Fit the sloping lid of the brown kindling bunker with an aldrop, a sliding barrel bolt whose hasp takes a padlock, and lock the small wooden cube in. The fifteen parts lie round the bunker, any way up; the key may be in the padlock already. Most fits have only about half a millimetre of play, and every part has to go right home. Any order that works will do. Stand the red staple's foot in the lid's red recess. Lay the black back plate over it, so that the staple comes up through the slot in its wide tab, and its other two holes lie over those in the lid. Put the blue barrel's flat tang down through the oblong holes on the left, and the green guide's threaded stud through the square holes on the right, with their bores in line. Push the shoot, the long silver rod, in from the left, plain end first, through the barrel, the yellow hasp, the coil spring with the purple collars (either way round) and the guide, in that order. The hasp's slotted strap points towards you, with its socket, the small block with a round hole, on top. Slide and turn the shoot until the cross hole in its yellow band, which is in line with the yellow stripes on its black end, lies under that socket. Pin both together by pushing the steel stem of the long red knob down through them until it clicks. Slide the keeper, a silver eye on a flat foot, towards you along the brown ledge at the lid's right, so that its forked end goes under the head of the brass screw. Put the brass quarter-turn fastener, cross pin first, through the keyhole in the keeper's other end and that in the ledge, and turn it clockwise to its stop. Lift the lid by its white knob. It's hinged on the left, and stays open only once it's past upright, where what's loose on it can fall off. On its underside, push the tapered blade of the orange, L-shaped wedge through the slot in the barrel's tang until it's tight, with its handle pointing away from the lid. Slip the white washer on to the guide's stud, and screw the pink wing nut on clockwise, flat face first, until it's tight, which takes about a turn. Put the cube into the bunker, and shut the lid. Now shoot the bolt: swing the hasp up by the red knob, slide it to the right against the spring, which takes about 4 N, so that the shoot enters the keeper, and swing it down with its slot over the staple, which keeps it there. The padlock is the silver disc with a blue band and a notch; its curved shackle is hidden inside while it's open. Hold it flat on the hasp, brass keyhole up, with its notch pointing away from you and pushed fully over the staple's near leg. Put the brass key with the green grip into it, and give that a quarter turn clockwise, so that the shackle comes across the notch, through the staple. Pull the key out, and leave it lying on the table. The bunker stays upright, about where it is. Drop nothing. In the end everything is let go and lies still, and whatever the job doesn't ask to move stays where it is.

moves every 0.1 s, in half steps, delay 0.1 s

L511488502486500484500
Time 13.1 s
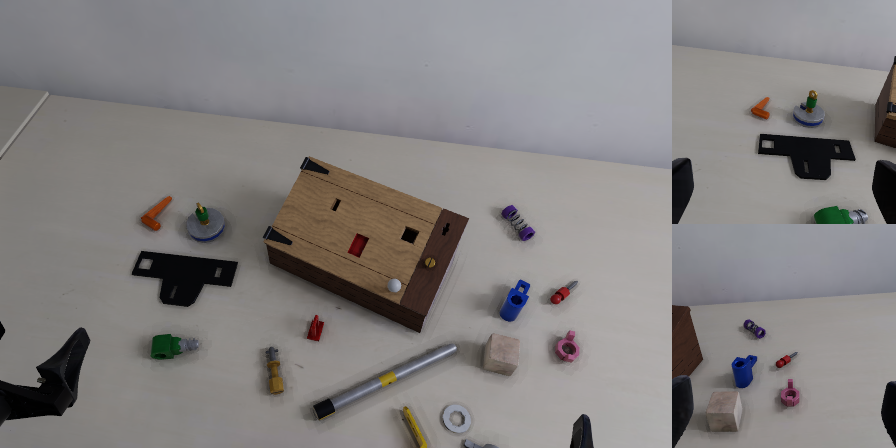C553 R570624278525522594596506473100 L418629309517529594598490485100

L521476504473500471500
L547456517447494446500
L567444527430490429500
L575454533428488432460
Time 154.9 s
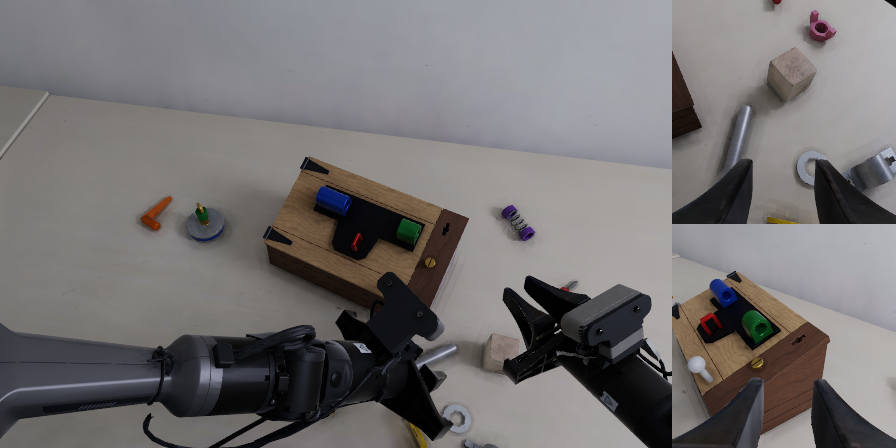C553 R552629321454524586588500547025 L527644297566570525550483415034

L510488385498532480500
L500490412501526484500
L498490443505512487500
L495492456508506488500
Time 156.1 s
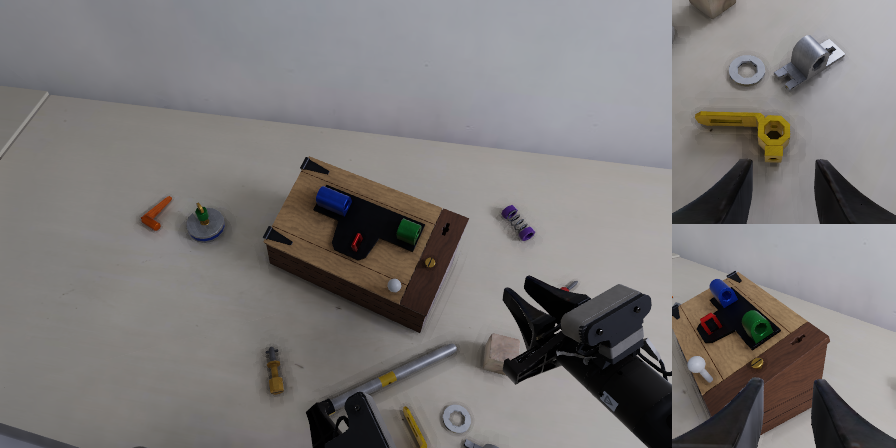C553 R552629321454524586588500547025 L515658278565571526540497408034

L504540507505500503500
L505522503
L505510503
L503500503
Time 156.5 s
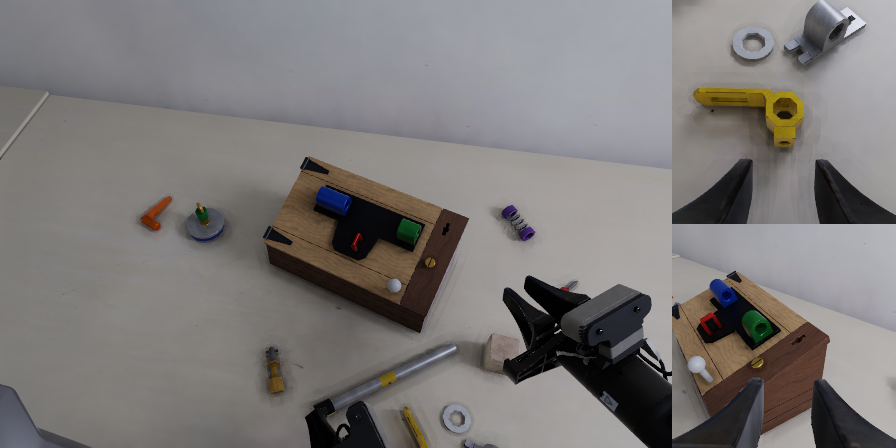C553 R552629321454524586588500547025 L515664279564572527540499408034

L502498502
hold
hold
hold
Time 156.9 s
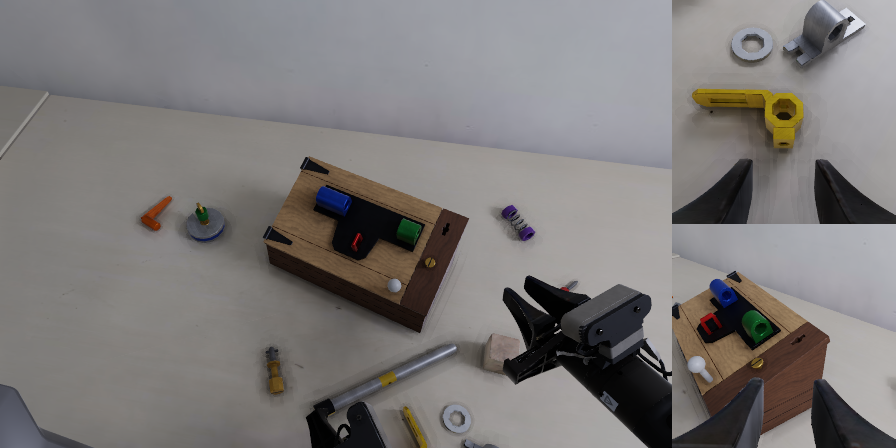C553 R552629321454524586588500547025 L515663279564572527540499408034

hold
hold
hold
hold
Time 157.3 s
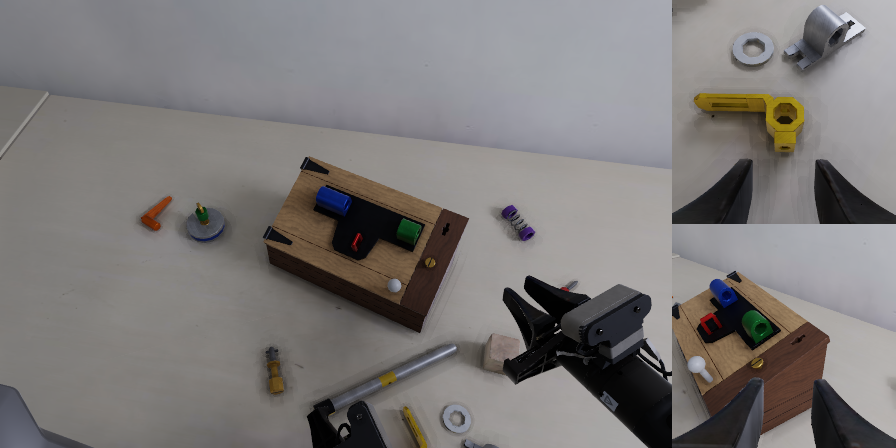C553 R552629321454524586588500547025 L516663279564571528539500408034

L509514504502500500500
L520524508
L527528511
L535522513503500497500
L534516515
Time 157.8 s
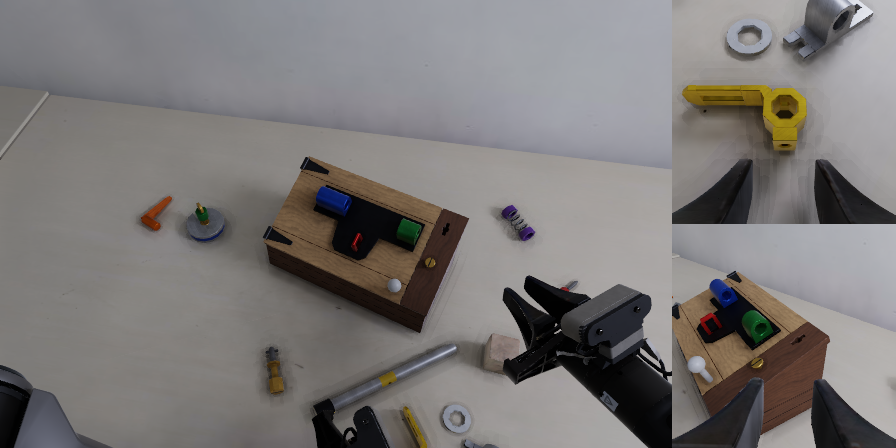C553 R552629321454524586588500547025 L518669280563572528539502408034

L534512513
L522504510
L516498507
L511492506499500496466
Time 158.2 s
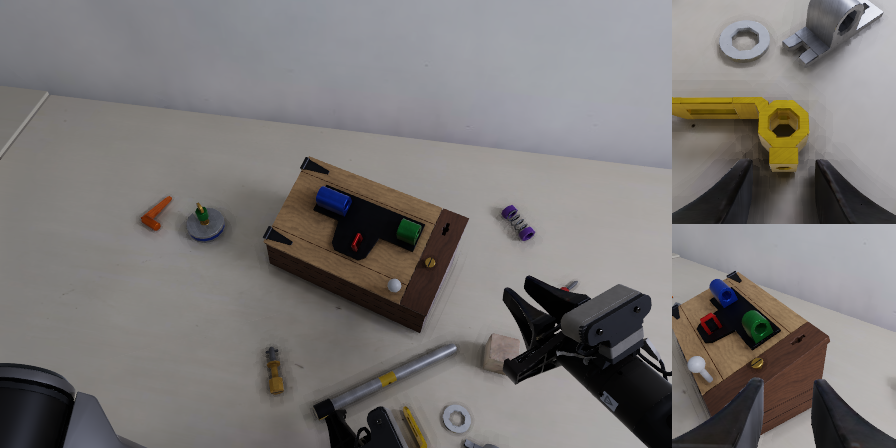C553 R552629321454524586588500547025 L520672281564572529539502408034

L509492504499500496465
L509492504499500496480
L509494504500498498487
L507494505500498498487
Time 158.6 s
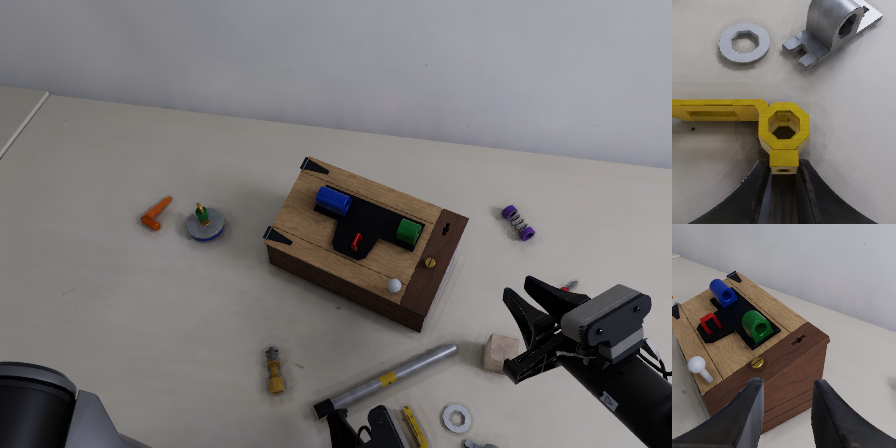C553 R552629321454524586588500547025 L521671281564571528539502408014

L505496503500500498487
L502498502
hold
hold
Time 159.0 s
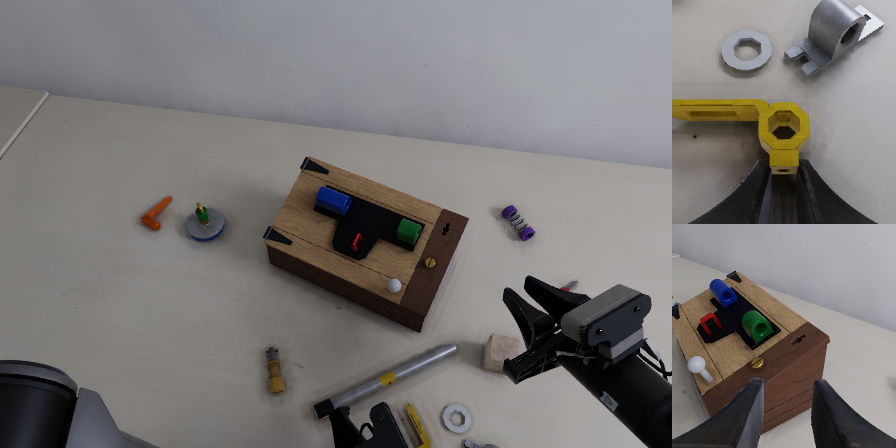C553 R552629321454524586588500547025 L522671282565571529539501408014

hold
L500476498
L500454498
L508438500481490496490
L518428500461476492490
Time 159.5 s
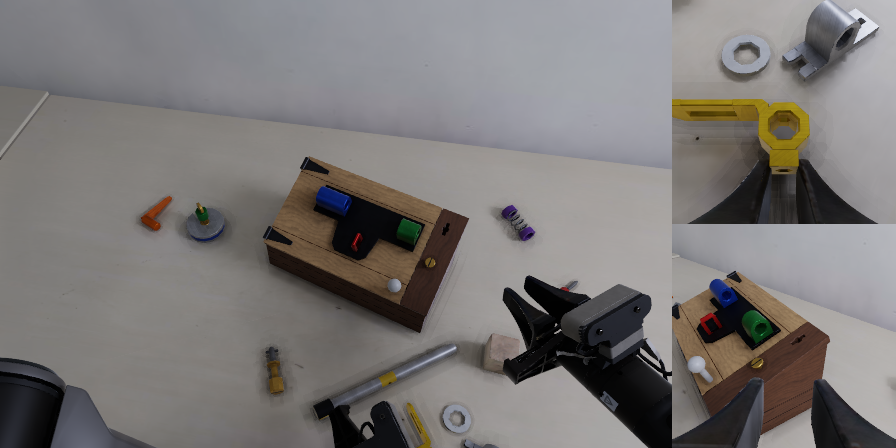C553 R552629321454524586588500547025 L522667282564572527539500408014

L529442502432460488490
L535456501411450484490
L533466501397444485490
L531468502393442488490
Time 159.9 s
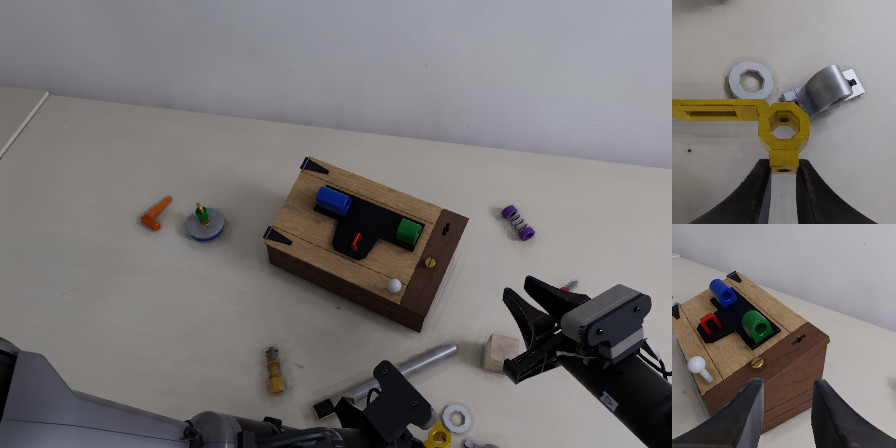C553 R552629321454524586588500547025 L527659283564575514560461430014

L521474504391440499490
L511482506393442507490
L495492507394444519490
L487494507394444523490
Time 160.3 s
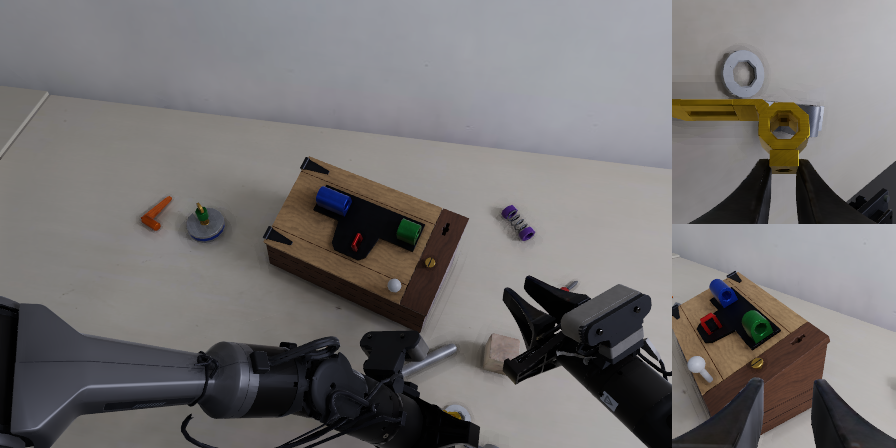C553 R552629321454524586588500547025 L531655286564576491575435488014

L477498509396442530490
L469500509397444536490
L459502511399446544490
L453502512402448548490
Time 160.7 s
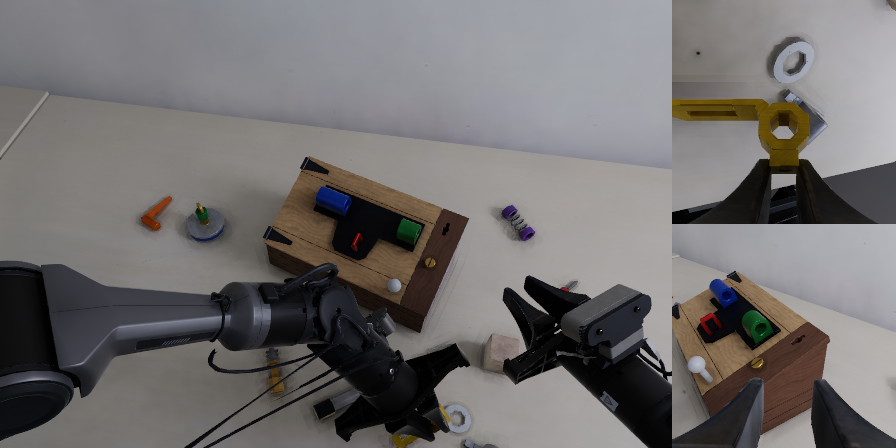C553 R552629321454524586588500547025 L528655290558576469578459547014

L451508510412454549490
L452512506424460547490
L467530499449476531490
L480544494471490516490
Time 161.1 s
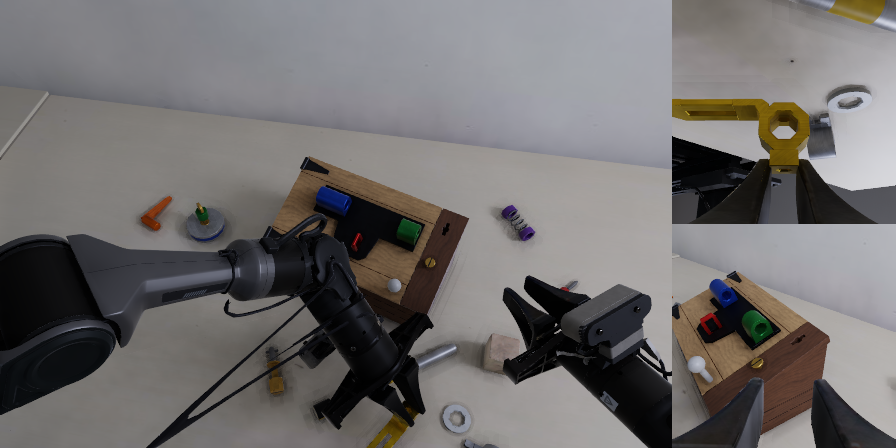C553 R552629321454524586588500547025 L521657294550572452567503574014

L492544490487498507490
L497534488492500502490
L500518490494500499490
L500510490
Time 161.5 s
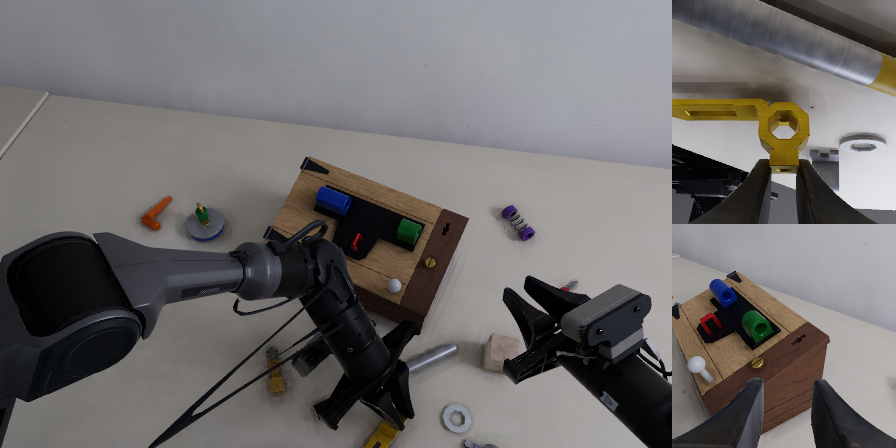C553 R552629321454524586588500547025 L520663294548572450566508575014

L497506488
L497502488
L496502489
L496502491
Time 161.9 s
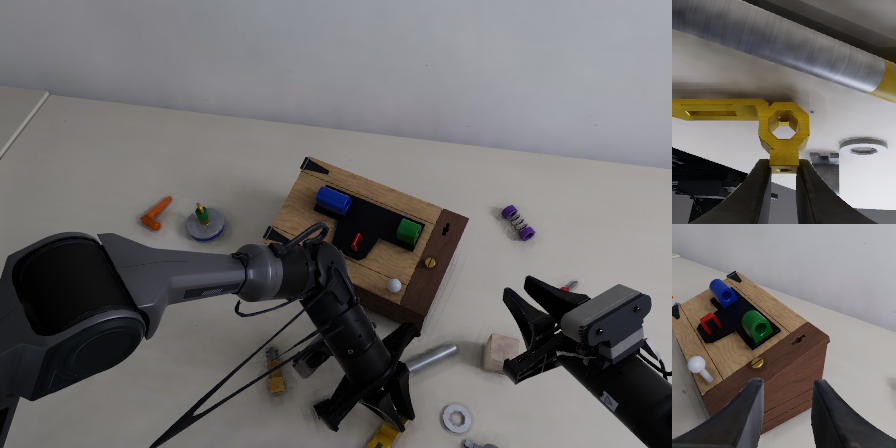C553 R552629321454524586588500547025 L520664293548571449566509575014

L498502492
L499500496
hold
hold
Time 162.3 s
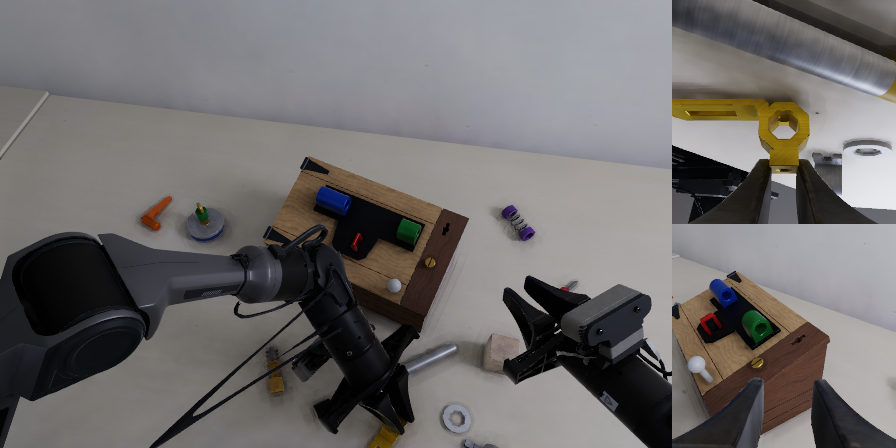C553 R552629321454524586588500547025 L520664293548571449566509575014

hold
hold
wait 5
R510480516500508500500 L500500500500500500514
R518458535502516498500 L500500500500500500509
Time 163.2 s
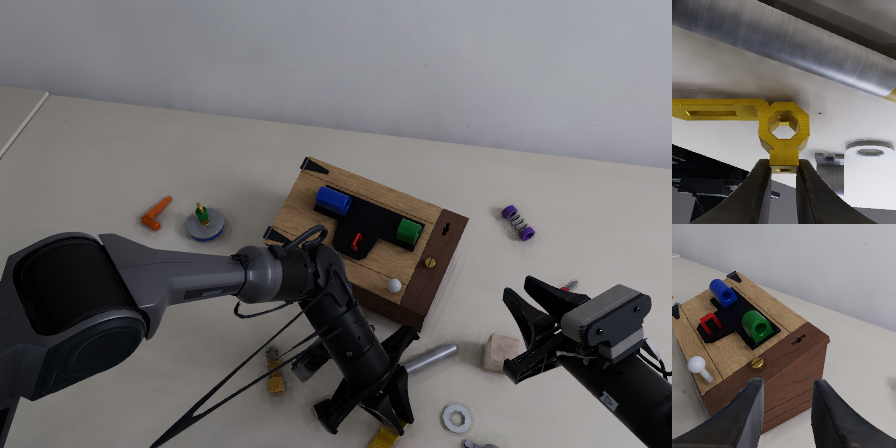C553 R552629321455524586588500547025 L520664292548571448566510575015

R531430567496536509500 L488476511500500500506
R538410592488554521500 L478454523
R524430593470566543508 L457438565518498500500
R508456584458570562508 L438430601539494500500
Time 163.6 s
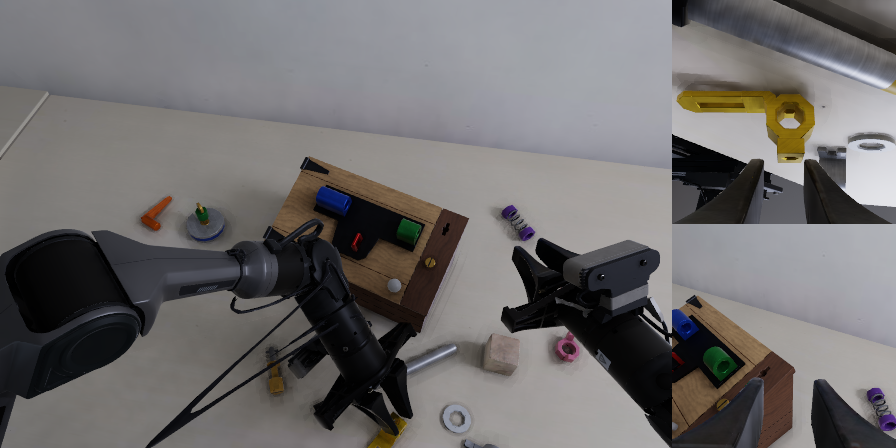C553 R556618334473527593596509525028 L517659295548571448566510574022

R473502555446566573500 L421448636560490502500
R447532532439562577500 L410472652572488503500
R416566498428556573500 L403490660579488508500
R394588474421552570500 L399494661582492509500
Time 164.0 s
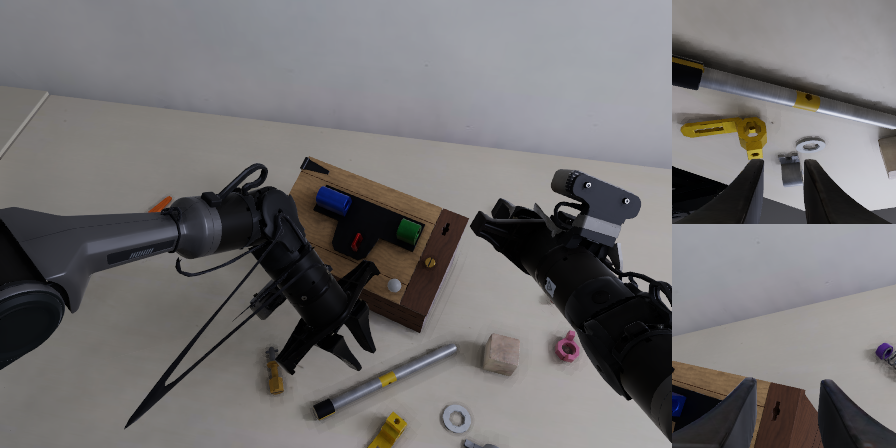C553 R548621341490550586586548482032 L503653316549584475562486577022

R384596443418548558500 L393488658583494513500
R381596423418546548500 L388480657583498515500
R387592403419540534500 L383466652584500519500
R391588390420534525500 L380456648586504520500
